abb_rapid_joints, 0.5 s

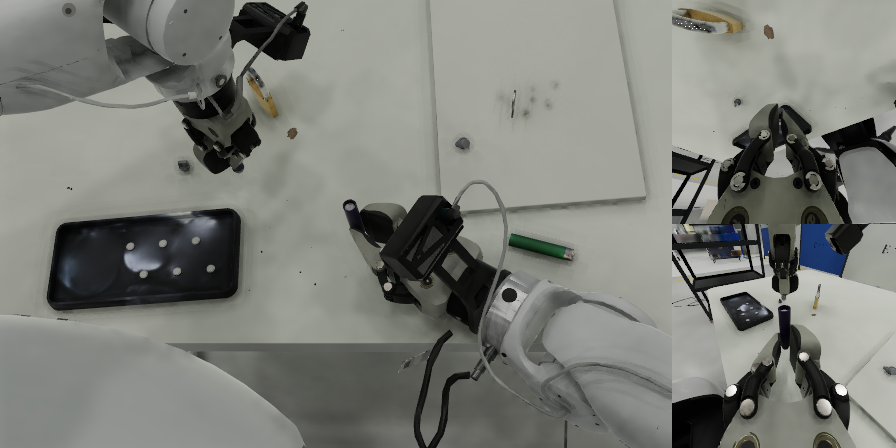R joints -61 -48 15 -74 -56 -15 -40, 398 -52 68, 48 88 0, 88 -48 0, 12. L joints 12 -75 9 -63 2 16 -71, 473 87 70, 0 1 -100, -56 -83 -1, 2. Camera 3 -215 860, 44 21 -87, 12 -98 -17
T_ROB_R: MoveAbsJ [-61.4,-48.5,15.0,-73.8,-55.9,-15.4,-40.4], vmax, fine, tool0;
T_ROB_R: g_MoveTo 11.8;
T_ROB_L: MoveAbsJ [11.6,-74.9,8.6,-63.0,1.8,15.7,-71.0], vmax, fine, tool0;
T_ROB_L: g_MoveTo 2.4;

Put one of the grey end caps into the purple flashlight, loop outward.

T_ROB_R: g_MoveTo 0.0;
T_ROB_L: MoveAbsJ [8.5,-66.8,4.1,-93.3,3.6,40.3,-63.3], vmax, fine, tool0;
T_ROB_L: g_MoveTo 0.0;
